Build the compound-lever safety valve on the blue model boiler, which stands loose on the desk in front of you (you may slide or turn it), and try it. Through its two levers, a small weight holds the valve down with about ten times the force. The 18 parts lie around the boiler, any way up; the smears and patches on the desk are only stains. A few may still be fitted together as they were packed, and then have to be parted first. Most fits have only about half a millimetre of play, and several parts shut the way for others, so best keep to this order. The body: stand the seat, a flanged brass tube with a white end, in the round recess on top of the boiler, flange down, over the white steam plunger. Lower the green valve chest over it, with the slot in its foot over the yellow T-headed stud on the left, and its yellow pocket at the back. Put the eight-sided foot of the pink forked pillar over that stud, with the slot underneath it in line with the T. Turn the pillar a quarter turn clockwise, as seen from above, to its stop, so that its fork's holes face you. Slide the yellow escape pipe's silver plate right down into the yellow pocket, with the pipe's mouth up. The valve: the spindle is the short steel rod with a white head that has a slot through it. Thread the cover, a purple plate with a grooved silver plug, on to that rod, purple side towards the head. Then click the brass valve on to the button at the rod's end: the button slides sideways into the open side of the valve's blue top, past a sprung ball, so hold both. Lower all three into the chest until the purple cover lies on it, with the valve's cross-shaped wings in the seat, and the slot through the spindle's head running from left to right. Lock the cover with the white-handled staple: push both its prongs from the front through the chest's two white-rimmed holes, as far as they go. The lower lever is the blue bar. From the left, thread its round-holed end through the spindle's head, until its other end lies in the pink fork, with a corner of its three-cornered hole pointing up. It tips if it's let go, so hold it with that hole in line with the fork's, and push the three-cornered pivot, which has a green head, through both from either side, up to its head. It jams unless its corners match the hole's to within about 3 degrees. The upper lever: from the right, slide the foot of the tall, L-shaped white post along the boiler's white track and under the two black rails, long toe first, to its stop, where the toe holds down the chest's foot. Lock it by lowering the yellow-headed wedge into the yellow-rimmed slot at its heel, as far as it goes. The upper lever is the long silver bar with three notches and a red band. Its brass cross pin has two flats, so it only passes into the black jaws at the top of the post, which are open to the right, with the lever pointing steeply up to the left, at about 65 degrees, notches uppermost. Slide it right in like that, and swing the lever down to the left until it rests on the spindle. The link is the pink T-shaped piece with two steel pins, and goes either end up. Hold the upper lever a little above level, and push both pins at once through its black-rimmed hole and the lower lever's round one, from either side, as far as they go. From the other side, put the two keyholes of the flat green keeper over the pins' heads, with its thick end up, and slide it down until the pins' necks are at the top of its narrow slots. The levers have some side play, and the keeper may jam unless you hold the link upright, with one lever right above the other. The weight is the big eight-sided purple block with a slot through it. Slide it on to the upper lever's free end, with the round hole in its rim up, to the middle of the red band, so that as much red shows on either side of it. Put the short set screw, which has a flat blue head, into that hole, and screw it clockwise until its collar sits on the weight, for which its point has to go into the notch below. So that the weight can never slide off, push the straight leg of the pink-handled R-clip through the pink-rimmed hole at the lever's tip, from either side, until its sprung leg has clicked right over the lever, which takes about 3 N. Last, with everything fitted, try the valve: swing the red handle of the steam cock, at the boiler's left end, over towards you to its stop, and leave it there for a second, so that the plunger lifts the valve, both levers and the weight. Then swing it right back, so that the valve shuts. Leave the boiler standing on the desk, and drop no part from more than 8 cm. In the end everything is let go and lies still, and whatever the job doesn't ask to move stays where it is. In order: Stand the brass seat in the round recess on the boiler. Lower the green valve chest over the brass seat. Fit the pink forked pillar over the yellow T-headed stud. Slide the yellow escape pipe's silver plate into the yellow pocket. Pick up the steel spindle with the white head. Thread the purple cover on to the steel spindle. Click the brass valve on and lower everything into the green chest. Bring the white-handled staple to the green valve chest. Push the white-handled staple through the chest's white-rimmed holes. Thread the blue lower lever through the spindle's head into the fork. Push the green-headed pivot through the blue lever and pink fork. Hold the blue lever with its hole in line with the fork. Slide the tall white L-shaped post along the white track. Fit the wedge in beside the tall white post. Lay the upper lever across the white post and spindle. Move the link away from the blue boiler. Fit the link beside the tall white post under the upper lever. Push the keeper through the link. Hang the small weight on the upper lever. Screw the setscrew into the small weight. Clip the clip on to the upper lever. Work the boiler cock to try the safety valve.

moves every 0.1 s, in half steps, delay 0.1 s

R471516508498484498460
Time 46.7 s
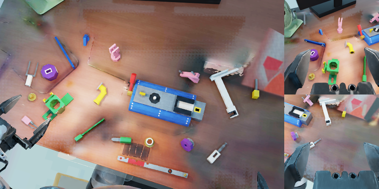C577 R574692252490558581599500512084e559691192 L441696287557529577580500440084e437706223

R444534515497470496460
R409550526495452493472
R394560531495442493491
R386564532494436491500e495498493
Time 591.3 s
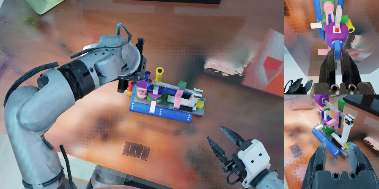C577 R541694273442534574578499562033e573647208 L501694305532595501512495599008e458635274

L507500495497466496500
L507498495497468496500
L507498495497470496500
L506498497497480496500
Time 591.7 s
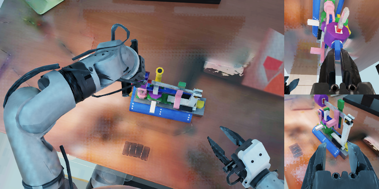C577 R541694273442534574578499562033e573647208 L501695305532594507491496600008e458634273

L504498497497492496500
L506498497
L506496499
L508498498
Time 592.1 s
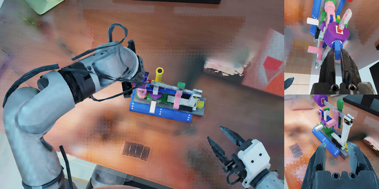C577 R541694273442534574578499562033e573647208 L500695305532594508484497599008e458634273

L508498498
L508498498
L508498498
L508498498
L508498498
L508498498
L508498498
L508498498
L508498498
L506498497
L504498497
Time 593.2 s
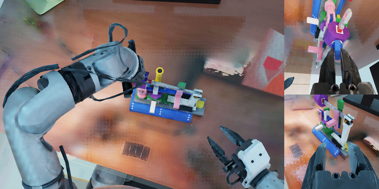C577 R541694273442534574578499562033e573647208 L501695305533594508485497599008e458634273

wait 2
L502500500500508500500
L502500500502518500500
L500500502502524500500
L498502502502524502500
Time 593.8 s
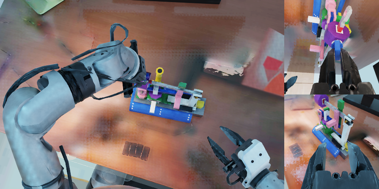C577 R541694273442534574578499562033e573647208 L502694304534594506491497600008e458634273

L498504502500524502500
L496504503502524502500
L496504503502524502500
L496504503502524502500
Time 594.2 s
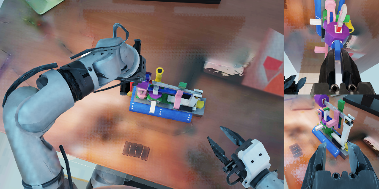C577 R541694273442534574578499562033e573647208 L502694304534594501506497600008e458635273

L496504503500524502500
L496502503500524502500
L496502503502524502500
L496502503502526502500
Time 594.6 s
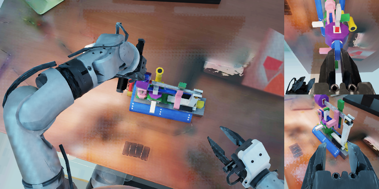C577 R541694273442534574578499562033e573647208 L502695304534594496520497598008e458636274

L496502503502526502500e510498500
L496502503502524502500e512496500
L496502503500514502500
L498500502500506500500
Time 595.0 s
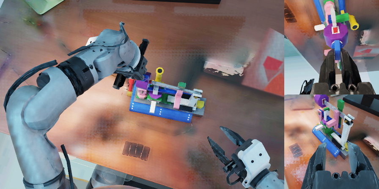C577 R541694273442534574578499562033e573647208 L501695304532594492535496594008e459636274

hold
hold
hold
L498500502500510500500
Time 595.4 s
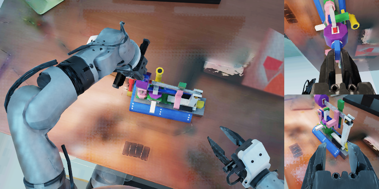C577 R541694273442534574578499562033e573647208 L502695304532594492537496593008e459636274

L500500500500520500500
L498500502502528500500
L498498502502532500500
L500498502504532499500
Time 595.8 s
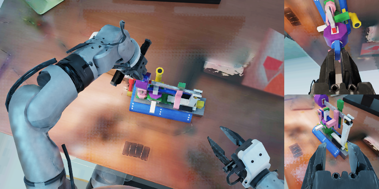C577 R541694273442534574578499562033e573647208 L501695304531594487547496588008e460637275

L500496502504532499500e515502503
L500498502502532502500e517502503
L500500500500500500500
L500500500500500500500
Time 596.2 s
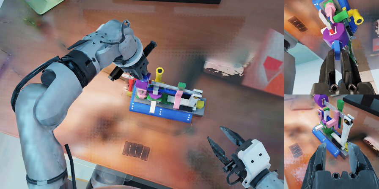C577 R541694273442534574578499562033e573647208 L501695304528594483562495578008e461638276

L497502496
hold
hold
hold
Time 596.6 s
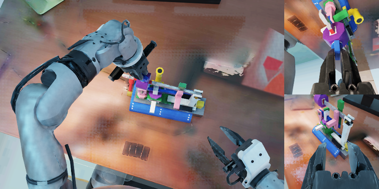C577 R541694273442534574578499562033e573647208 L501695304528594483562495579008e462638276

hold
L500502500500500500521
L500502500500500500521
L500502500500500500513
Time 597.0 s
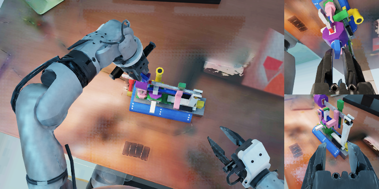C577 R541694273442534574578499562033e573647208 L501695304528594483562495578021e462638276

hold
hold
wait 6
L493478503
L485456507
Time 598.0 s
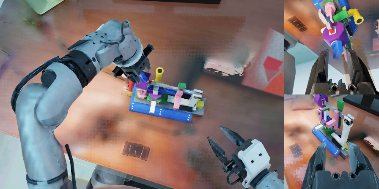C577 R541694273442534574578499562033e573647208 L501695304528594483562495578027e462638276

L487450509500480500500
L493456507500462498500
L498476500496440499500
L502490498496430499500
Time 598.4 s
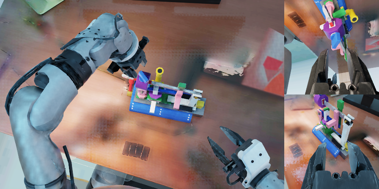C577 R541694273442534574578499562033e573647208 L500688306530595488551495586028e460634273

L501500496494422501500
L501502496494422501500
L501504496494422501500e498492492
L501502496494422499500e500498498
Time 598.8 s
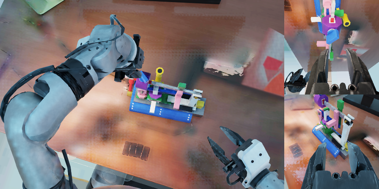C577 R541694273442534574578499562033e573647208 L500686306533594499514496599028e461630270

L505500493494424499500
L502498491492424500500
L505496493494424499500
L506494491493424497500
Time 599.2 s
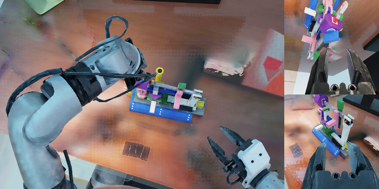C577 R541694273442534574578499562033e573647208 L500687306528595514463497593028e463629269

L504496489493422497500
L503496493493422497500e515494493
L503498493493422497500e517494493
L505498493493422495500
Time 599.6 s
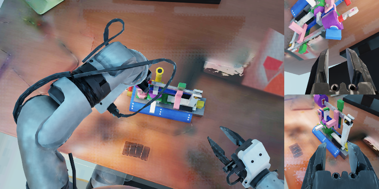C577 R541694273442534574578499562033e573647208 L501687305520595524430497571028e466628267

L503498495493420497500
L501500496493420497500
L500500498493418495500e511498494
L501498496495420495500
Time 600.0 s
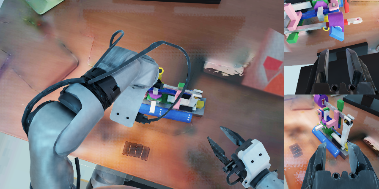C577 R541694273442534574578499562033e573647208 L502686304506595529404498527028e472626264

L503498495495420497500
L503498493495420497500
L500496498497418496500e513508504
L500496498497418496500e510510508
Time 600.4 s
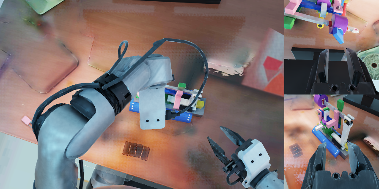C577 R541694273442534574578499562033e573647208 L502686304493596528402498482028e475626264

L503496495495420497500
L504494497497420496500
L504494497497430496500
L502496500499438496500
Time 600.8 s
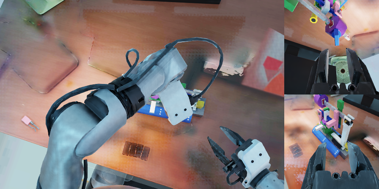C577 R541694273442534574578499562033e573647208 L503686303482596522417497444028e479628264

L498496502499460496500e501514514
L497496505500478498500e492508514
L497496507502494498500
L499494506
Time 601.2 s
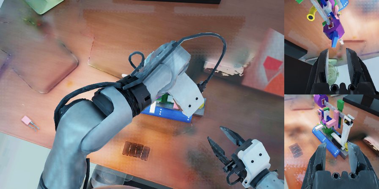C577 R541694273442534574578499562033e573647208 L503686302478597514435497424028e480631266

L497496505
L496498503
L497498505
L499496504
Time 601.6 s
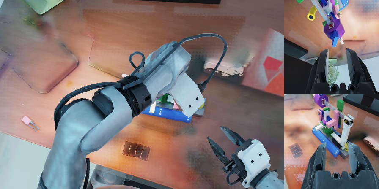C577 R541694273442534574578499562033e573647208 L503686302478596515435497424028e480631266

L499496504
L499496504
L499496504
L499496504
L499496504
L499496504
L499496504
L499496504
L499496504
L499496504
L498498502
L498498502
L498498502
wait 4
L497506505500502502500
L495514505500506502500
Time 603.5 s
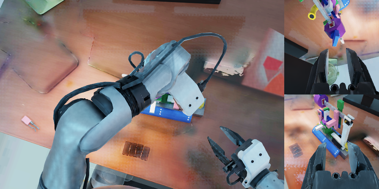C577 R541694273442534574578499562033e573647208 L503686302479597515435498424028e480631266

L495520505498510502500
L494524503497510505500
L494522503499510504500e489514518
L494518503499508504500e487512519
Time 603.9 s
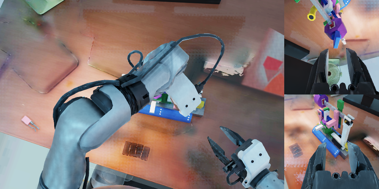C577 R541694273442534574578499562033e573647208 L502688303478596516432497427028e480632267

L500516500498508502500
L502514498498508502495
L500514498498506500495
L500514498498506500492
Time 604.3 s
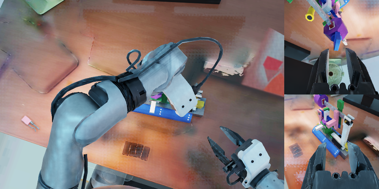C577 R541694273442534574578499562033e573647208 L501691304477596517429496430025e478633269

L500516498498504500492
L500516498498504502494
L500514498
L498514500e492510512
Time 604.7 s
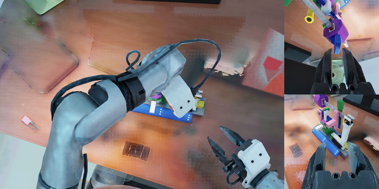C577 R541694273442534574578499562033e573647208 L501692304478596517428496431016e478634270

L498514498e492512512
L502514498
L503512495
L502512498
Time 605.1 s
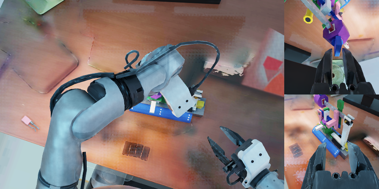C577 R541694273442534574578499562033e573647208 L501694305477596518428495431016e477635271

L503510495
L503506495
L503504495
L503504495
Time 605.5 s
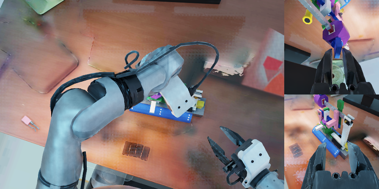C577 R541694273442534574578499562033e573647208 L500695305477596517428495431016e477636272

L503504495
L503504495
L503504495
L503504495
L503504495
L503504495
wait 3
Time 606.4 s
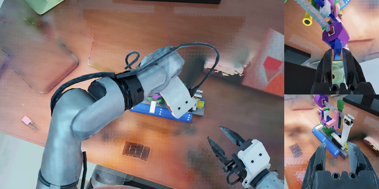C577 R541694273442534574578499562033e573647208 L501696305477596517427495431016e477636272

L500502500500502500495
L500502500500502500495
L500500500500502500495
L500500500500500500495
L500500500498500500495
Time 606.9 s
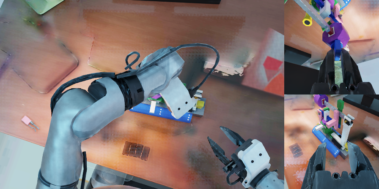C577 R541694273442534574578499562033e573647208 L501696305477596517427495432010e477636272

L500500500498500500495
L500498500500500498495
L500498500500500500495
L500500500500500500506
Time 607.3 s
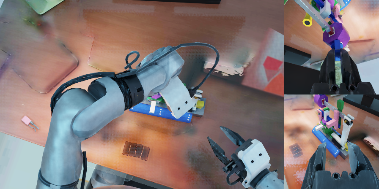C577 R541694273442534574578499562033e573647208 L501696305477596517427495432008e477636272

hold
hold
hold
L500500500502512498500
L498500500504526497500
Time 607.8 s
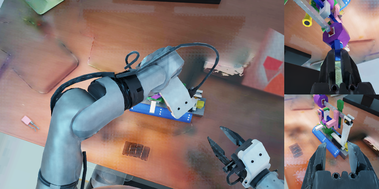C577 R541694273442534574578499562033e573647208 L501696305478596517426495432008e476636272

L498502498503536495500
L500502498503538495500
L500502498503538495500
L500502498503538495500
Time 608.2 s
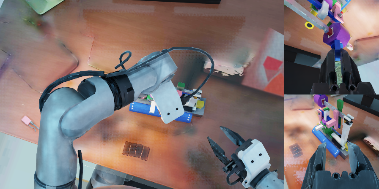C577 R541694273442534574578499562033e573647208 L500696305485596523415499447008e473634272

L500502498503538495500
L500502498502538498500
L500502498502538500500
L500500498502538500500e475506507
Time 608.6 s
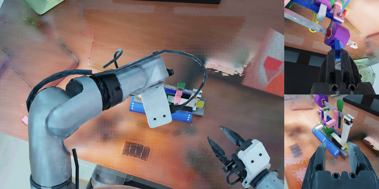C577 R541694273442534574578499562033e573647208 L500696305492596526407502464008e469633272

L500502498502538500500e475508509
L504500497502540502500
L502500498501540504500
L502502498500538502500
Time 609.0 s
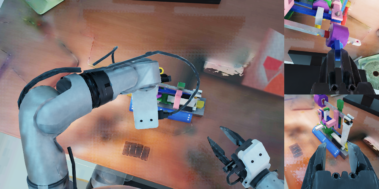C577 R541694273442534574578499562033e573647208 L500696305499596528401503486008e465634273

L502502498500538500500
L502502498500538500500
L502500498500532502500
L502502498500528502500
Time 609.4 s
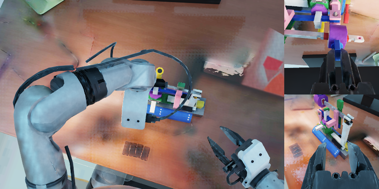C577 R541694273442534574578499562033e573647208 L500696305505596528401502511008e462634273

L502502498500524500500
L502502498500522500500
L502500498500520500500
L502500498500518500500
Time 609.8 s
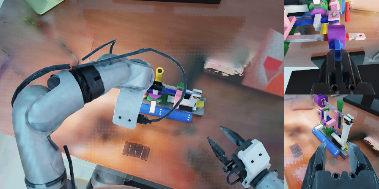C577 R541694273442534574578499562033e573647208 L500696305509596528403502525008e461635274

L502500498500518500500
L502502498500520500500
L502502498500520500500
L502500498500520502500
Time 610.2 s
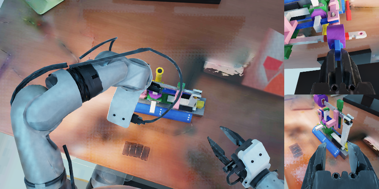C577 R541694273442534574578499562033e573647208 L500696305512595527406502535008e461635274

L502500498500520502500
L502500498500520500500
L500500500500500500500
L500500500500500500500
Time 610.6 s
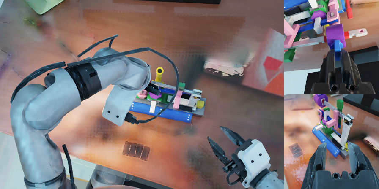C577 R541694273442534574578499562033e573647208 L501696305515595526410501544008e460636274

hold
hold
hold
L500500498500504500500
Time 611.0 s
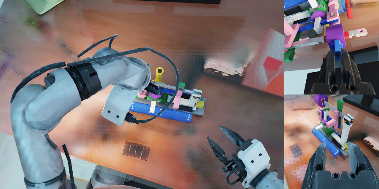C577 R541694273442534574578499562033e573647208 L501696305515595526410502544008e460636274

L500500498500508500500
L500500500500512502500
L502500500500512502500
L502500500500512502500
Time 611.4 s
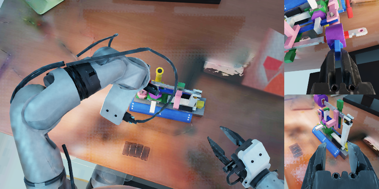C577 R541694273442534574578499562033e573647208 L501696305516595526412502548008e460636275

L500500498500512500500
L502500498500514500500
L502500498500514500500
L500500500500500500500
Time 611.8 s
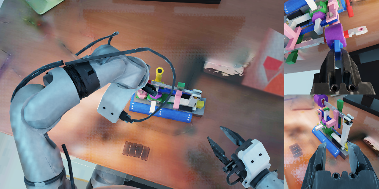C577 R541694273442534574578499562033e573647208 L501696305517595525415502553008e460636275

L500500500500500500500
hold
hold
hold
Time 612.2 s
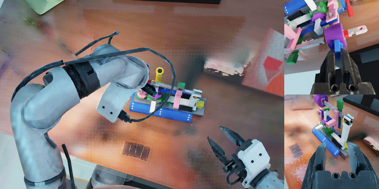C577 R541694273442534574578499562033e573647208 L501696305518595525416501555008e460637275

L500500498500500500521
L500500500500500500521
L500500498500500500513
hold
